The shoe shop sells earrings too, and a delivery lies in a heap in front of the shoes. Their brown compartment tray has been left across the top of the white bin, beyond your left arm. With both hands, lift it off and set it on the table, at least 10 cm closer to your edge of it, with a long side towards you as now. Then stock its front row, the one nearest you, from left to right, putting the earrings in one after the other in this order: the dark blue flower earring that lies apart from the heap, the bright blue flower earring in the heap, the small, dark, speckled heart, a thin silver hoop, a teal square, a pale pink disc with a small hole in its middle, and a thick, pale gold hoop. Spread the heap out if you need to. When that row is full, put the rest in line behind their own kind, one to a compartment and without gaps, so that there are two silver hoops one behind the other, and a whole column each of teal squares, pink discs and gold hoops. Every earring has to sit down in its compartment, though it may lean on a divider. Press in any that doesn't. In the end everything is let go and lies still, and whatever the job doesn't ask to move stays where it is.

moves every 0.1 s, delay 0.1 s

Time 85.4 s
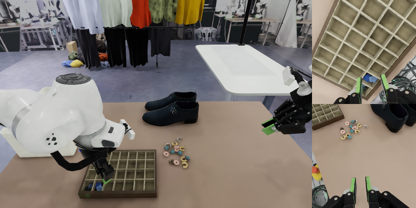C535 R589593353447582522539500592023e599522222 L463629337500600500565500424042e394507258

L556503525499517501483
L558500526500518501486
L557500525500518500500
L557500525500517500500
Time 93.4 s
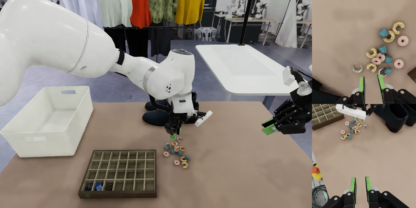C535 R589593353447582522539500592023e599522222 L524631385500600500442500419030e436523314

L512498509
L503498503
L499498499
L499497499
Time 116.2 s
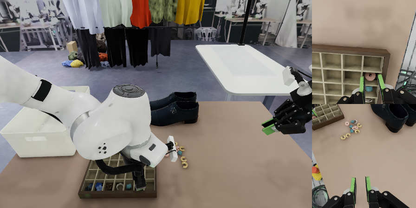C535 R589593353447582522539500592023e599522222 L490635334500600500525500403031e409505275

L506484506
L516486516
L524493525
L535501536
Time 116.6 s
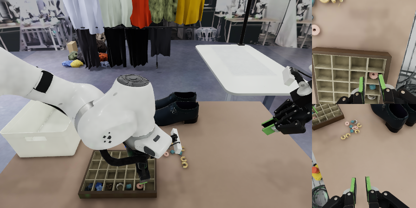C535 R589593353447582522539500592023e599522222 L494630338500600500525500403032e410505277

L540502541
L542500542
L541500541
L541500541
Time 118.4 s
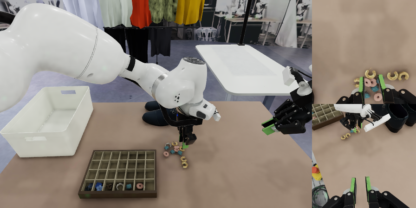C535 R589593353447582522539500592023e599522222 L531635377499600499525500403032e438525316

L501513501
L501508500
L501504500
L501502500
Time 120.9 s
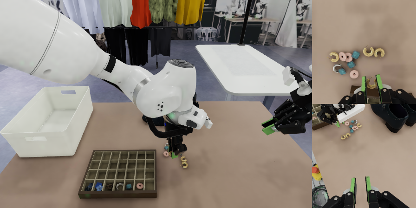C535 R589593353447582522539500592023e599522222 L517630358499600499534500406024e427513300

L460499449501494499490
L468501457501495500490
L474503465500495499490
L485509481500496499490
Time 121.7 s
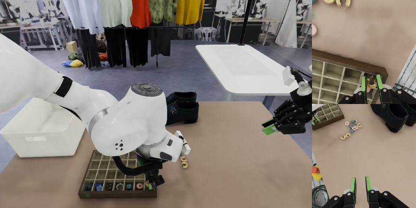C535 R589593353447582522539500592023e599522222 L499635334500600499545499410024e414506281

hold
hold
hold
L500500500500500500514
L500499500500500500511
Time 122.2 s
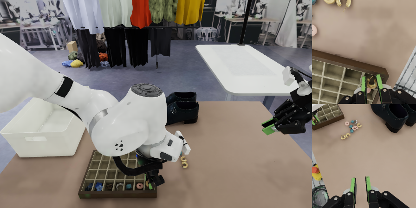C535 R589593353447582522539500592023e599522222 L499635334500600499545499411024e414506281

L500499500500500500511
L500498500500500500505
L502490504500499500500
L503483508500498500500
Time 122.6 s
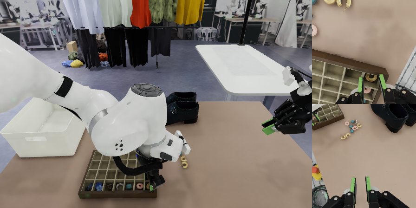C535 R589593353447582522539500592023e599522222 L500634335500600500545500411035e414506282

L509486523500496501500
L514495534500495501500
L521503549499494501494
L523503554499494500494
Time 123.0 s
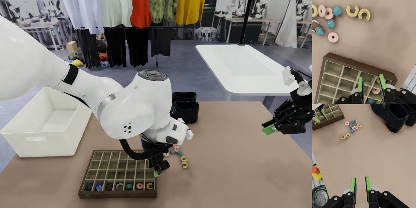C535 R589593353447582522539500592023e599522222 L502630343500600501549501413035e416506284

L521500551500495500500
L519500543500495501500
L515501531499495501500
L512500526499495501500
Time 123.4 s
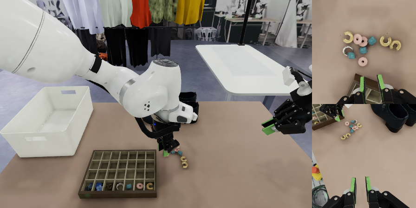C535 R589593353447582522539500592023e599522222 L512631365500600500557500418029e425512300

L505500512
L502499503
L500500498
hold
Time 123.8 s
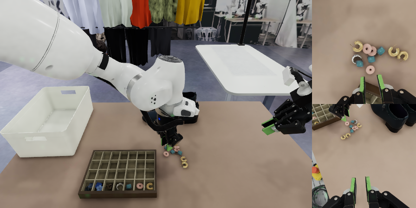C535 R589593353447582522539500592023e599522222 L514631370500600499560500420029e428515305

hold
L499511500
L499522500
L501527500
L502524501
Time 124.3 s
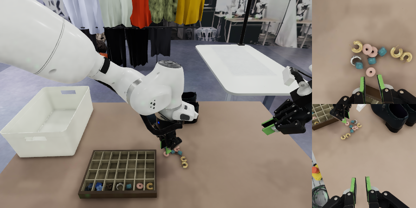C535 R589593353447582522539500592023e599522222 L513636370499600499560500420029e428515306

L501513501
L500509501
L501504500
L501502500
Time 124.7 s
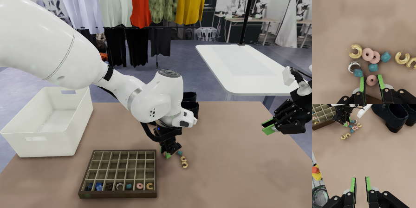C535 R589593353447582522539500592023e599522222 L513642370500600499560500420029e430517309

L501501500501500500471
L500502501501500500471
L500502500500500500474
L500501500500500500480
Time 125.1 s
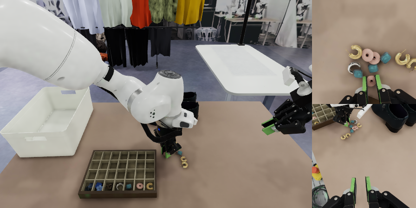C535 R589593353447582522539500592023e599522222 L513642370499600500560500420021e430517309

L500498500500500500480
L500494500500500500480
L500482500
L500472500
L500471499
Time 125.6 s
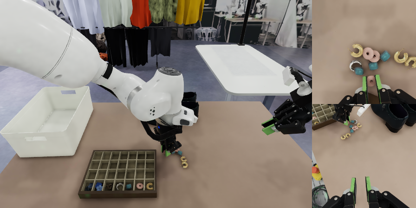C535 R589593353447582522539500592023e599522222 L513638370500600501560501420021e429516307

L500478498
L501491499
L501497499
hold
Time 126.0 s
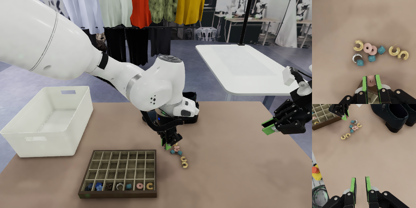C535 R589593353447582522539500592023e599522222 L513630370499600501560501420021e427514304

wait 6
L493499492499498500490
L485499484500495500490
L474498473501494500490
L469498466501495499490
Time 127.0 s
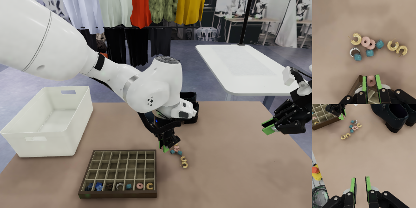C535 R589593353447582522539500592023e599522222 L510630366499600499564500423021e425512300

L463499461500495499490
L461500460500494499490
L466502464501494500490
L473504470501495499490
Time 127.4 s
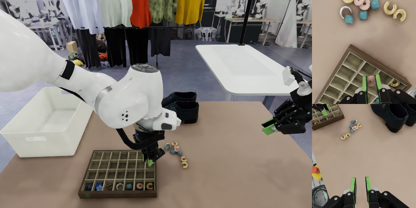C535 R589593353447582522539500592023e599522222 L495630350499600499570500428021e415506286

L486509484501496499490
L493513493500496499490
L499511499
L500507500
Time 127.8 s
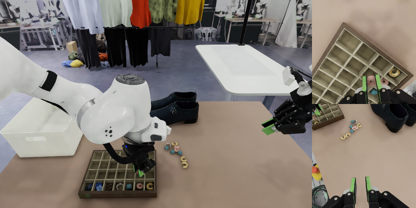C535 R589593353447582522539500592023e599522222 L489634343500600499574499432021e411505280

hold
hold
hold
hold
hold
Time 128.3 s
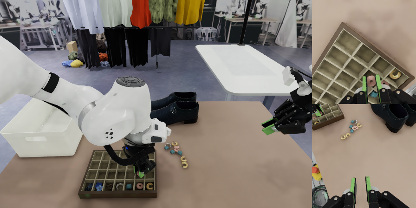C535 R589593353447582522539500592023e599522222 L490635343500600499574499433021e412505281

hold
hold
L500499500501500500514
L500499500500500500510
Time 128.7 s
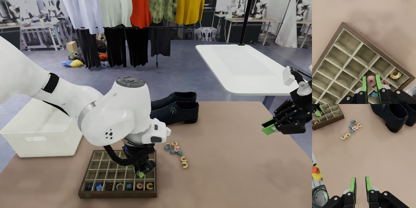C535 R589593353447582522539500592023e599522222 L489635344500600499574499433021e412505281

L500499499500500500510
L500499500
L503491503
L505484506500498500500
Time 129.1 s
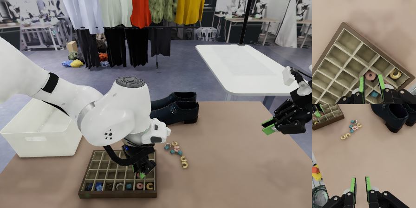C535 R589593353447582522539500592023e599522222 L489635344500600500574500433030e412505280

L512486517500496501500
L519494527500495501500
L528502539499495501500
L532503544499495500500
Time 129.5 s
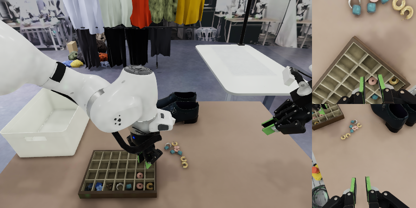C535 R589593353447582522539500592023e599522222 L494630350500600500577500436030e413506283

L533501545500495500500
L532501544500495501500
L529501539500495501500
L526501537500495501500
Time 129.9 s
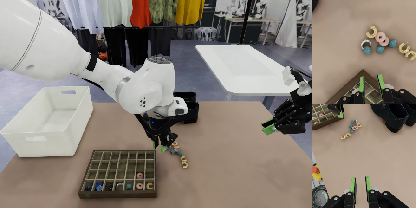C535 R589593353447582522539500592023e599522222 L508631370501600500582499443030e424512301

L519500527500495501500
L515500521500495501500
L508500511500497501500
L502501503
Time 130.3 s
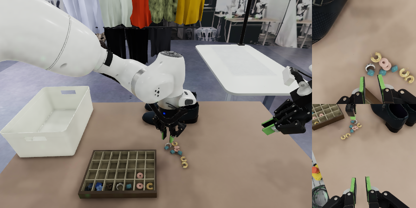C535 R589593353447582522539500592023e599522222 L516631380500600500586500449030e430518310

hold
hold
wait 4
L500511501
L500522501
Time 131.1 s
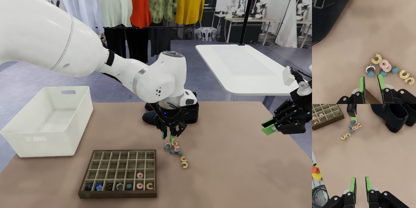C535 R589593353447582522539500592023e599522222 L516631380499600500586500449030e431519311

L501527501
L502523501
L501513501
L501509500
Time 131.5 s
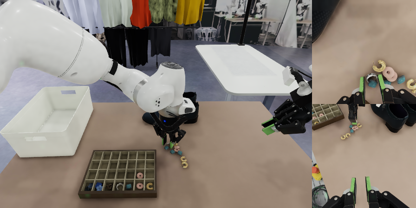C535 R589593353447582522539500592023e599522222 L516640380499600500586500449030e433521314

L501505500
L501502501
L501501501500500500469
L501501501500500500469
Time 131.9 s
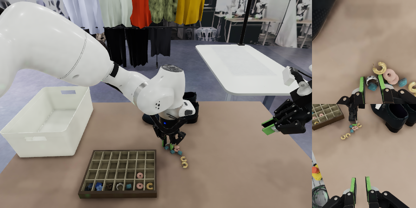C535 R589593353447582522539500592023e599522222 L516642380499600500586500449029e433522314

L501501501500500500473
L501501501500500500477
L501497501500500500477
L500494500500500500476
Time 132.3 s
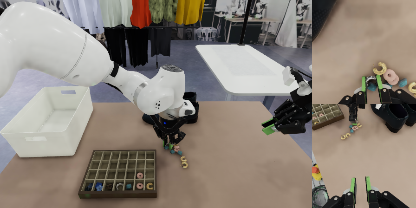C535 R589593353447582522539500592023e599522222 L516642380499600500586500449023e433522314

L500482499
L499473499
L499471498
L499477498
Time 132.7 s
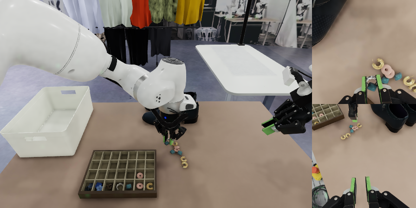C535 R589593353447582522539500592023e599522222 L516635381499600501586501449023e432520312

L500490498
L500496499
hold
hold
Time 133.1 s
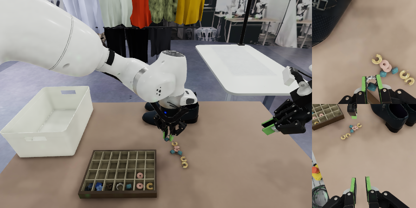C535 R589593353447582522539500592023e599522222 L516630381499600500586501449023e431518311

hold
L496504501
L491507503
L489516505
L489522505
L494521503
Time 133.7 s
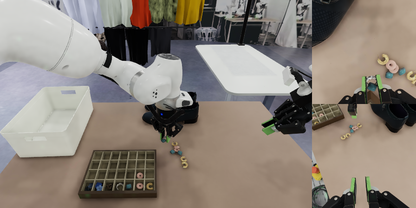C535 R589593353447582522539500592023e599522222 L512635382499600500586500449023e430519312

L498515502
L501506500
L501504500
L500503500500500500514
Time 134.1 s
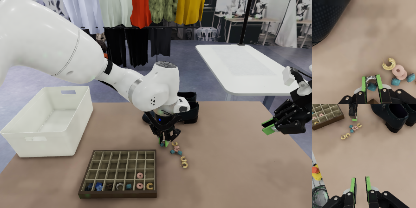C535 R589593353447582522539500592023e599522222 L511640382500600499586500449023e431520313

L500502501500500500509
L500499501500500500509
L500498501
L500488500
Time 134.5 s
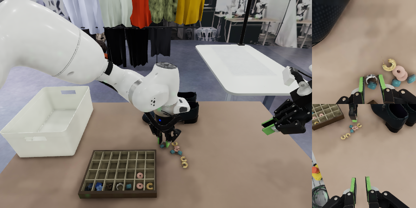C535 R589593353447582522539500592023e599522222 L512641383500600499586500449032e431520313

L499479500
L512472500500483500500
L525475500500467500500
L531489501500458501500
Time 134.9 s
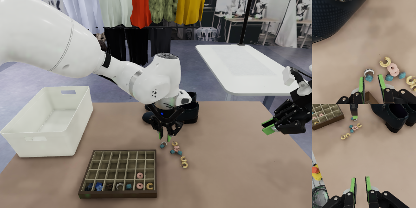C535 R589593353447582522539500592023e599522222 L515632383501600500594499465032e431519312

L528500502500454501500
L513504503500473500500
L504501501500494500500
L497497501
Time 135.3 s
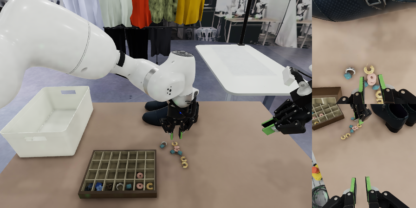C535 R589593353447582522539500592023e599522222 L524632383500600500599500512032e437523313

L498498500
hold
hold
hold
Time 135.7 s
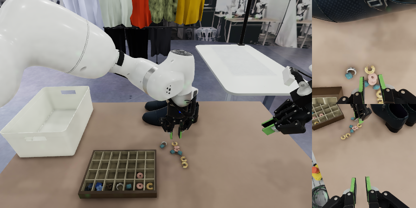C535 R589593353447582522539500592023e599522222 L523631383500600499599500512032e436522313

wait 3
L500511500
L500522500
L501527501
L502524502
